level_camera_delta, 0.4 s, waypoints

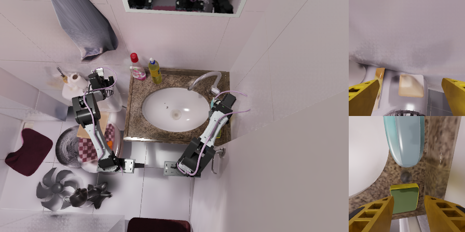R 242 996 248, 16 98 8, 99 -16 -6, 43. L -481 1141 571, -19 62 76, 98 7 18, 89. Camera 1248, 0 97 26, 100 0 0

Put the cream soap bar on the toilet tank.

R500500500500500500501 L499501499499500500501
